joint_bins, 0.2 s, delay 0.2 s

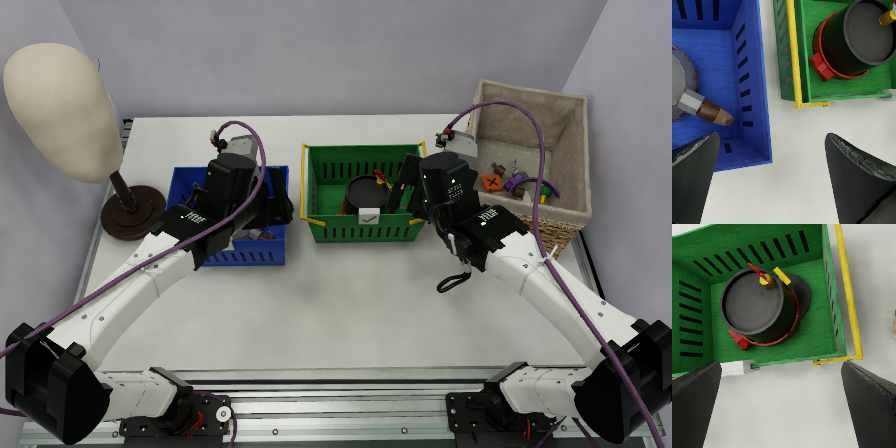R joints 30 73 62 -23 22 33, 351 -152 229, 86 7 -51, -9 -96 -28, 84. L joints -30 75 64 -26 -9 -29, 335 124 211, 77 -25 -59, -8 -95 29, 74. Camera -162 3 941, 53 0 -85, -1 -100 0

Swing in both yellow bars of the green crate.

112 125 117 138 108 128 219 132 145 144 119 141 123 197
